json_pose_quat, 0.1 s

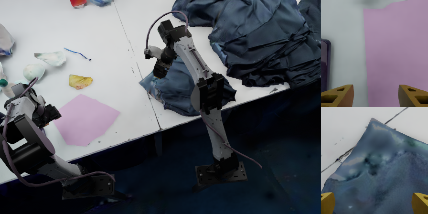R 475 -63 157, 13 34 -93, 93 -38 -1, 70. L 294 451 82, 19 11 -98, 53 -85 0, 40. Camera -117 -21 890, 47 -3 -88, -9 -100 -1
{"right": {"position": [0.475, -0.063, 0.157], "rotation": [0.109, -0.817, -0.546, -0.152], "gripper": 0.070}, "left": {"position": [0.294, 0.451, 0.082], "rotation": [0.029, -0.955, -0.274, -0.107], "gripper": 0.040}}

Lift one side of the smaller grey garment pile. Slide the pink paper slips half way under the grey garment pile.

{"right": {"position": [0.475, -0.064, 0.156], "rotation": [0.110, -0.817, -0.546, -0.148]}, "left": {"position": [0.285, 0.454, 0.088], "rotation": [0.032, -0.951, -0.285, -0.114]}}
